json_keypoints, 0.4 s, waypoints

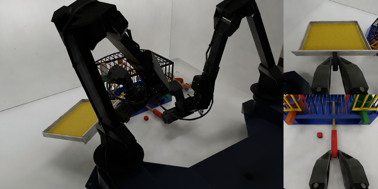R 240 -46 25, 74 5 -67, 6 -100 -2, 15. L 169 222 169, 62 39 -68, 54 -84 0, 12. Camera -485 553 668, 72 -48 -50, -56 -83 0
{"right": {"points": [150.2, -52.0, 105.1, 238.5, -28.1, 25.5, 240.5, -63.3, 24.9]}, "left": {"points": [94.4, 175.4, 250.7, 177.4, 208.9, 169.2, 160.4, 235.8, 169.1]}}

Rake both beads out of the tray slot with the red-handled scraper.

{"right": {"points": [162.3, -54.3, 104.2, 252.3, -39.4, 25.6, 253.1, -59.3, 25.2]}, "left": {"points": [94.5, 175.6, 250.8, 174.2, 214.1, 169.2, 163.5, 230.9, 169.1]}}
